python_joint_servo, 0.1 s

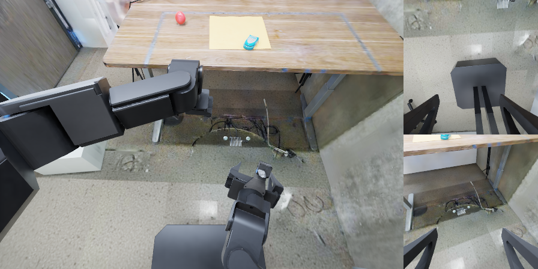R joints 22 -2 37 -108 18 -56 30, 386 -117 69, 83 -33 -44, -37 -93 1, 82. L joints 55 -18 -78 92 56 65 -89, 545 60 104, 4 -1 -100, -9 -100 0, 78. Torso joints 0. Base. Camera 222 23 545, 51 1 -86, 0 -100 -1
right.servo_j([0.386, -0.038, 0.652, -1.892, 0.319, -0.974, 0.520])
right.gripper.move(0.082)
left.servo_j([0.960, -0.314, -1.368, 1.608, 0.977, 1.135, -1.549])
left.gripper.move(0.078)
torso.move(0.000)
base.move(0.000, 0.000, 0.000)

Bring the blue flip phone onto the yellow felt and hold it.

right.servo_j([0.384, -0.024, 0.702, -1.882, 0.319, -1.036, 0.535])
right.gripper.move(0.083)
left.servo_j([0.963, -0.292, -1.383, 1.604, 0.991, 1.142, -1.543])
